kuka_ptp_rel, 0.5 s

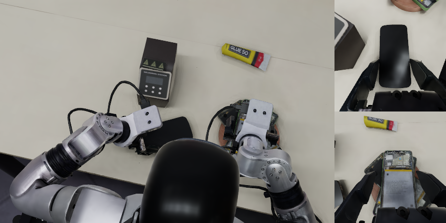R joints -27 -26 20 -31 95 53 -89, 295 -100 59, 71 -2 -70, -3 -100 0, 81. L joints -10 56 -11 -39 -28 61 -38, 224 114 27, 29 -57 -77, -87 -49 3, 63. Camera -68 12 955, 36 9 -93, 23 -97 0

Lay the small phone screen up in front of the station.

R: PTP_REL {A1 0.17, A2 0.35, A3 -0.16, A4 -0.10, A5 -0.13, A6 0.29, A7 -0.25}
R: GRIP(82.3)
L: PTP_REL {A1 -0.13, A2 0.14, A3 0.20, A4 -0.04, A5 0.16, A6 0.10, A7 -0.47}
L: GRIP(22.8)
